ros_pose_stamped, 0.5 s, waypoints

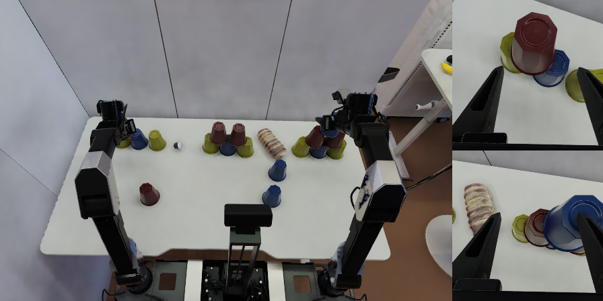R 469 -306 244, 76 15 -64, 17 -98 -3, 72. L 468 424 170, 69 24 -68, 34 -94 0, 72. Camera -149 50 962, 55 -1 -83, 1 -100 2
right_pose: {position: {x: 0.4695, y: -0.3063, z: 0.2443}, orientation: {x: -0.902, y: -0.073, z: -0.423, w: 0.051}}
right_gripper: {position: 0.0715}
left_pose: {position: {x: 0.4675, y: 0.4243, z: 0.1696}, orientation: {x: -0.903, y: -0.156, z: -0.393, w: 0.067}}
left_gripper: {position: 0.0716}

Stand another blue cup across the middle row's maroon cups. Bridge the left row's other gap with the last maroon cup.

right_pose: {position: {x: 0.4074, y: -0.2121, z: 0.1596}, orientation: {x: -0.821, y: -0.250, z: -0.485, w: 0.168}}
right_gripper: {position: 0.0724}
left_pose: {position: {x: 0.3389, y: 0.3593, z: 0.1243}, orientation: {x: -0.909, y: -0.130, z: -0.393, w: 0.054}}
left_gripper: {position: 0.0721}
